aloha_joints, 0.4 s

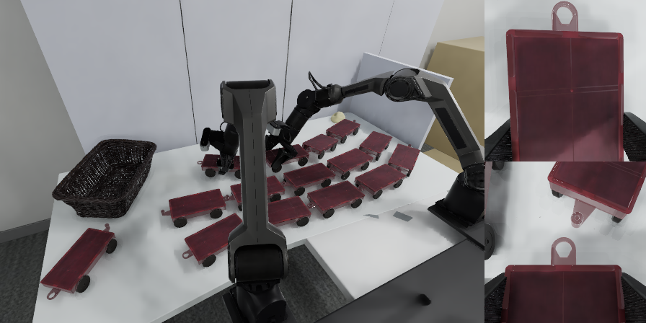R joints 31 135 -102 38 48 -79, 401 54 57, 2 57 -82, 100 -7 -2, 74. L joints -20 124 -83 26 37 -100, 466 199 43, 37 14 -92, 84 -47 27, 73. Camera -229 435 569, 74 -33 -58, -41 -91 0
[-0.356, 2.172, -1.446, 0.449, 0.638, -1.748, 0.73, 0.533, 2.354, -1.785, 0.665, 0.836, -1.377, 0.75]

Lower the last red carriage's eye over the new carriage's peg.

[-0.384, 2.167, -1.437, 0.455, 0.643, -1.771, 0.62, 0.533, 2.342, -1.800, 0.660, 0.856, -1.372, 0.62]
